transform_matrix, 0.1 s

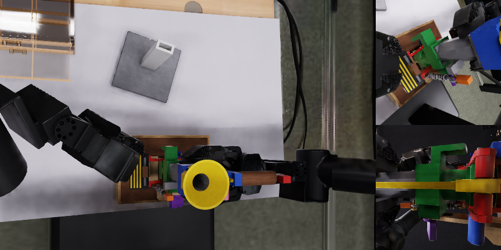R 221 13 264, 1 98 21, -100 1 -2, 38. L 252 96 181, -30 -61 -73, -85 52 -8, 0. Camera 292 202 876, 4 -30 -95, -1 -95 30
right matrix: 0.024 -1.000 0.006 0.221 0.215 0.011 0.977 0.013 -0.976 -0.022 0.215 0.264; gripper: 0.038
left matrix: -0.428 -0.853 -0.299 0.252 -0.598 0.515 -0.614 0.096 0.678 -0.083 -0.731 0.181; gripper: 0.000

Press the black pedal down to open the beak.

right matrix: 0.022 -1.000 0.007 0.221 0.201 0.011 0.980 0.012 -0.979 -0.020 0.201 0.261; gripper: 0.000
left matrix: -0.412 -0.859 -0.305 0.251 -0.527 0.498 -0.689 0.102 0.743 -0.123 -0.658 0.165
